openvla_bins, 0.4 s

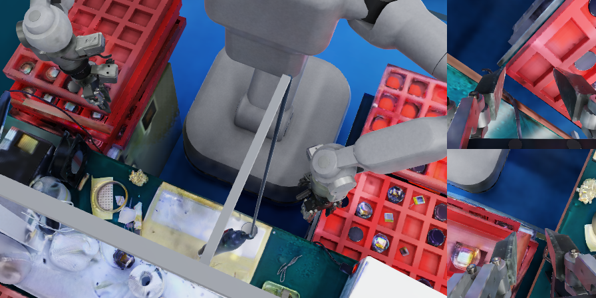R -300 -115 1301, 23 47 85, 10 86 -50, 31. L 249 180 1319, 4 48 87, 95 -30 12, 49. Camera 1313, 0 -38 -92

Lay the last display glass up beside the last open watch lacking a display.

128 128 128 128 128 128 91 87 120 114 130 133 142 140
